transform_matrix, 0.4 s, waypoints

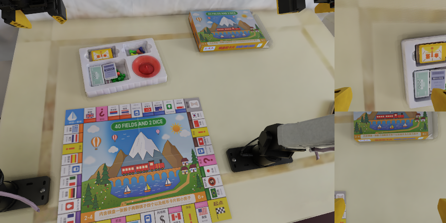R 277 -403 301, 46 -2 -89, -1 -100 2, 94. L 415 229 179, 22 -9 -97, 3 -99 10, 79. Camera -78 6 558, 43 -16 -89, -16 -98 10
right matrix: 0.888 -0.015 0.459 0.277 -0.006 -1.000 -0.021 -0.403 0.460 0.016 -0.888 0.301; gripper: 0.094
left matrix: 0.975 0.029 0.221 0.415 0.050 -0.995 -0.087 0.229 0.217 0.096 -0.971 0.179; gripper: 0.079

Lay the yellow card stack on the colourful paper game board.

left matrix: 0.983 0.130 0.129 0.435 0.135 -0.990 -0.029 0.102 0.124 0.046 -0.991 0.072; gripper: 0.078
